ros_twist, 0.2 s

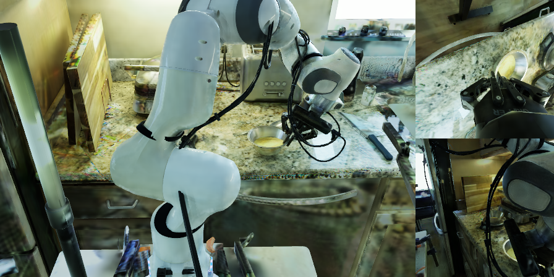R 462 -337 57, 12 37 -92, 34 86 39, 9. Camera -580 -50 804, 82 -2 -57, -3 -100 0

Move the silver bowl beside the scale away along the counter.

twist: {linear: {x: 0.000, y: -0.002, z: -0.001}, angular: {x: 0.00, y: 0.00, z: 0.00}}
gripper: {position: 0.000}
